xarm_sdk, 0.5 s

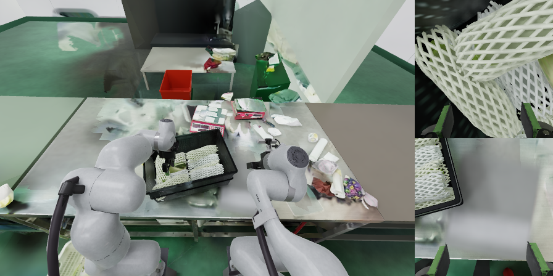R 352 -310 389, 46 2 -89, 1 -100 -1, 88. L 463 175 182, -30 6 -95, 92 -24 -31, 79. Camera -89 -26 1099, 67 -3 -74, -3 -100 2
right.set_servo_cartesian([351.9, -310.2, 389.2, -179.4, -27.5, 0.5])
right.set_gripper_position(850)
left.set_servo_cartesian([462.9, 175.2, 182.0, -162.2, 1.1, 76.0])
left.set_gripper_position(762)

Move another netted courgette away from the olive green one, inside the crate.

left.set_servo_cartesian([506.1, 215.3, 222.2, -175.8, 0.1, 30.3])
left.set_gripper_position(828)
